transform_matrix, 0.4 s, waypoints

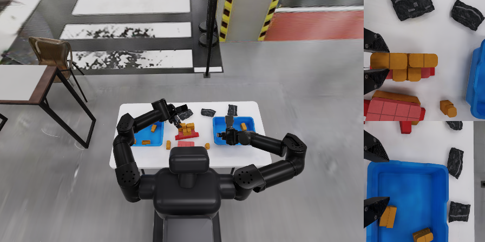R 446 -266 181, 50 0 -86, 0 -100 0, 59. L 543 43 156, 6 -33 -94, -99 -17 0, 25. Camera -197 2 1437, 52 2 -86, 0 -100 -2
right matrix: 0.864 0.002 0.503 0.446 0.002 -1.000 0.002 -0.266 0.503 -0.001 -0.864 0.181; gripper: 0.059
left matrix: 0.157 -0.986 0.061 0.543 -0.927 -0.168 -0.334 0.043 0.340 -0.004 -0.941 0.156; gripper: 0.025

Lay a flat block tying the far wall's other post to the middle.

right matrix: 0.863 0.000 0.505 0.446 -0.001 -1.000 0.003 -0.267 0.505 -0.003 -0.863 0.180; gripper: 0.060
left matrix: 0.164 -0.984 0.066 0.543 -0.924 -0.176 -0.340 0.043 0.346 -0.005 -0.938 0.148; gripper: 0.000
